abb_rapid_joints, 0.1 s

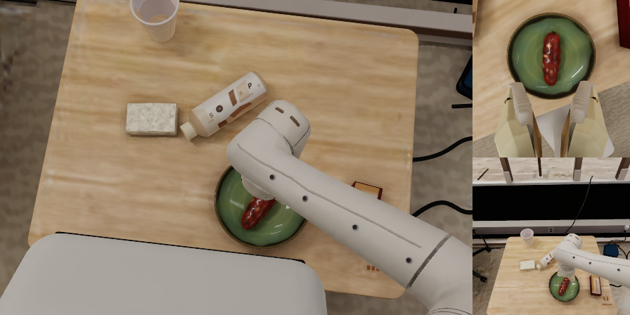R joints -34 35 79 100 -37 79 -97, 403 -94 181, 0 0 -100, -46 -89 0, 68. Camera 156 -66 1348, 25 3 -97, 11 -99 0
MoveAbsJ [-33.6,35.2,79.4,99.9,-37.1,78.7,-96.7], vmax, fine, tool0;
g_MoveTo 68.0;

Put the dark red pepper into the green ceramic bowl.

Stop;
